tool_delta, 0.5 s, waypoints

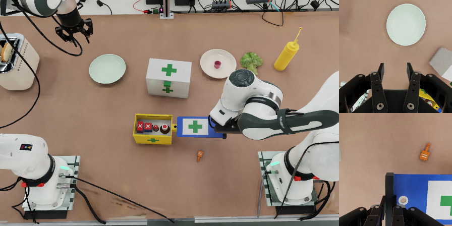R 233 920 389, 6 100 -2, -100 6 4, 14. L -366 741 689, 0 100 0, 94 0 35, 49. Camera 1070, 0 90 44, 100 0 0

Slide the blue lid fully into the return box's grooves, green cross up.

R492503500496498498486 L500500500500500500501
